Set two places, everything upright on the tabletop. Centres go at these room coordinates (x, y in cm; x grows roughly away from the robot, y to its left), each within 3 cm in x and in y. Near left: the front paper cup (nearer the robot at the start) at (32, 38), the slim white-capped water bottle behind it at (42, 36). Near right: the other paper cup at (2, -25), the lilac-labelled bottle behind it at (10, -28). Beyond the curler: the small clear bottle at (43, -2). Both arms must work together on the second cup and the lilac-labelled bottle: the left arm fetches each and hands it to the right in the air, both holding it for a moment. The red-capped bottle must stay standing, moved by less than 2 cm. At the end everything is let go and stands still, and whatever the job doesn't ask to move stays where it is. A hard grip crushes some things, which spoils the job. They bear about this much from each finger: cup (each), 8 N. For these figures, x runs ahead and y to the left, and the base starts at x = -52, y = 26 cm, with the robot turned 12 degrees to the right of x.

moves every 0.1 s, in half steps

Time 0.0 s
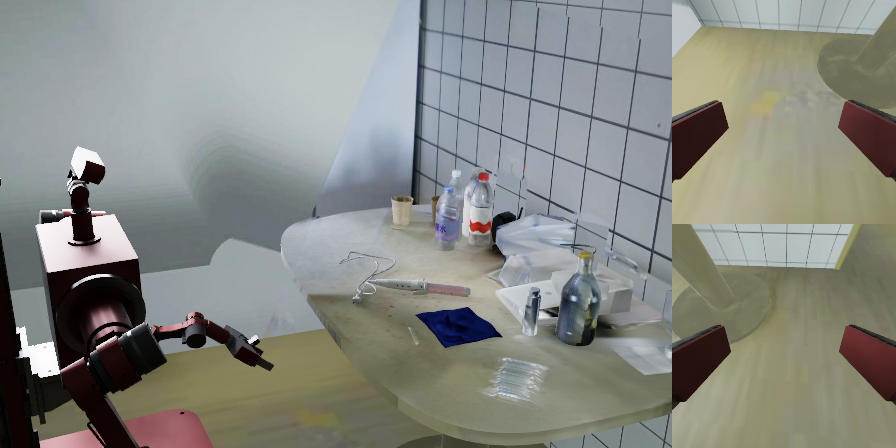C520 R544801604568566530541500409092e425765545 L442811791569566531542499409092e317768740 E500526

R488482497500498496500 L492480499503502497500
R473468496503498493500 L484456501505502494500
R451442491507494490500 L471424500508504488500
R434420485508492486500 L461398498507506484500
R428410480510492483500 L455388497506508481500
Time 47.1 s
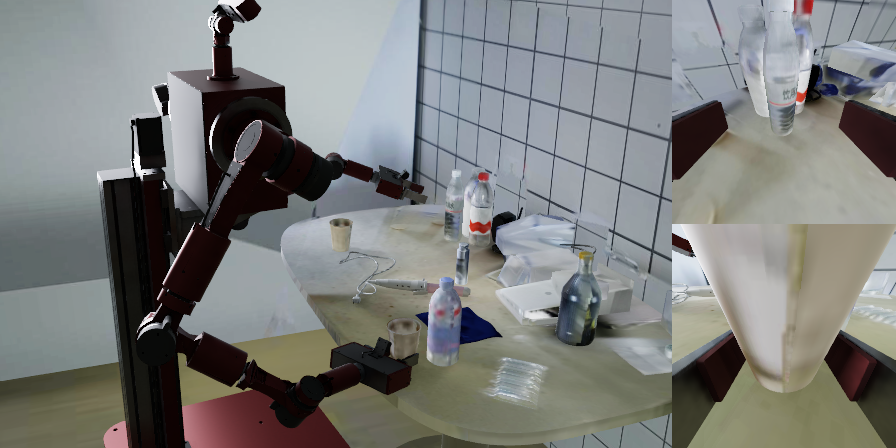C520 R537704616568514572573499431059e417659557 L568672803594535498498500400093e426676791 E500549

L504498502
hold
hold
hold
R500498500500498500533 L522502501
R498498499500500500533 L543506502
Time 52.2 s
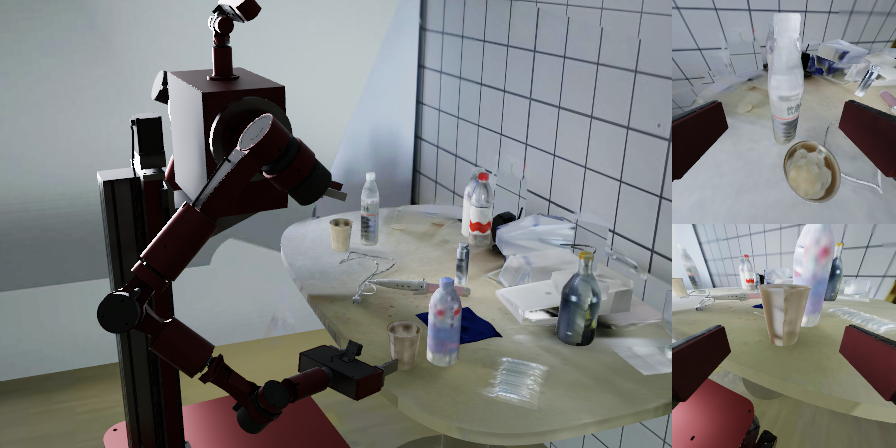C520 R521696599568515572573499432092e405644552 L505667794593535511511500401092e372683766 E500549

hold
hold
hold
hold
hold
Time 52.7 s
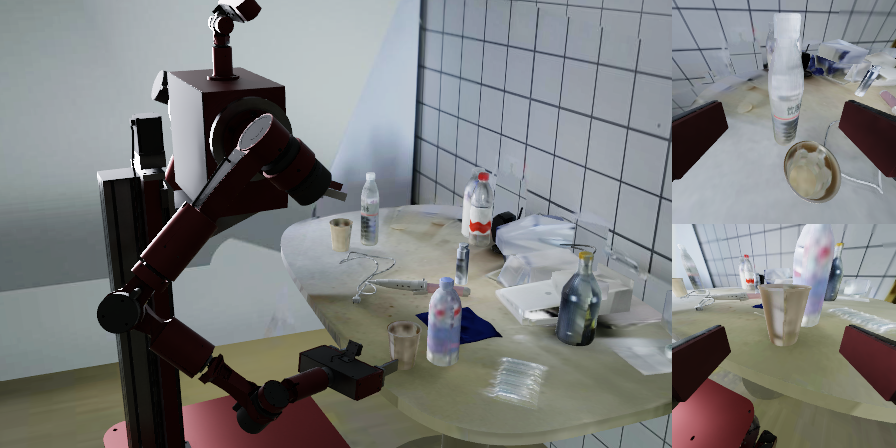C520 R521696599568515572573499432092e405644552 L505667794593535511511500401092e372683766 E500549

hold
hold
hold
hold
hold
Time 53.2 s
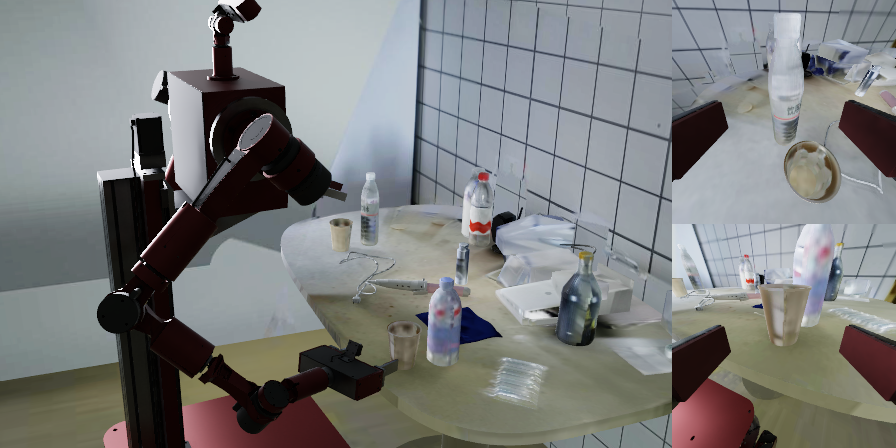C520 R521696599568515572573499432092e405644552 L505667794593535511511500401092e372683766 E500549

done
